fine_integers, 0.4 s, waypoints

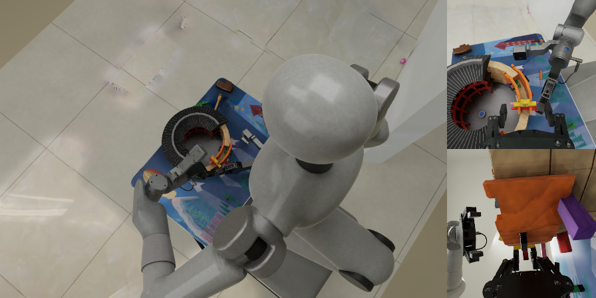R 229 31 104, 61 79 -1, -3 1 -100, 19. L 273 53 190, -15 -78 -61, -98 18 2, 61. Camera 14 285 1431, 19 -23 -95, -78 -63 0
22879,3126,10367,-15093,5386,-4890,1862,27296,5306,18957,15038,-17819,7180,6097

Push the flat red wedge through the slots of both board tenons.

20719,-754,10409,-15685,4591,-4916,1782,27284,5307,18948,15035,-17819,7177,6042
